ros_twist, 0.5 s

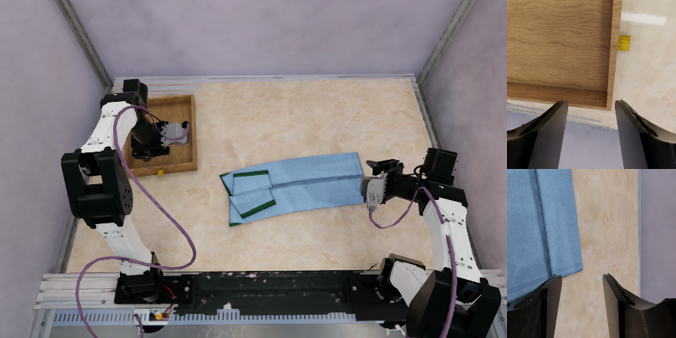R 269 -263 157, 56 69 -47, 66 -2 75, 39. L 376 351 109, 16 -10 -98, -98 -10 -15, 45. Camera -181 21 949, 50 2 -86, 0 -100 -2

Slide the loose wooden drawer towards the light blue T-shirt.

right_twist: {linear: {x: 0.001, y: 0.000, z: 0.001}, angular: {x: 0.00, y: -0.01, z: 0.00}}
right_gripper: {position: 0.040}
left_twist: {linear: {x: 0.003, y: 0.027, z: -0.011}, angular: {x: -0.01, y: 0.07, z: 0.04}}
left_gripper: {position: 0.045}
